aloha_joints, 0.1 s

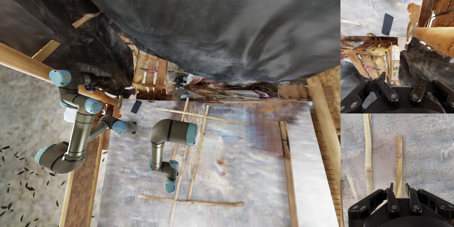R joints -97 -92 135 -133 -90 -175, -380 -298 63, 0 0 -100, 21 98 0, 40. L joints 72 -127 111 -103 -82 -16, 374 271 420, 48 0 -88, -1 100 0, 88. Camera 21 -292 1103, 15 4 -99, 6 -100 -3
[1.255, -2.215, 1.944, -1.796, -1.423, -0.279, 1.00, -1.699, -1.609, 2.364, -2.328, -1.567, -3.046, 0.46]

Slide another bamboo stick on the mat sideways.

[1.255, -2.215, 1.944, -1.796, -1.423, -0.279, 1.00, -1.695, -1.593, 2.443, -2.423, -1.567, -3.033, 0.46]
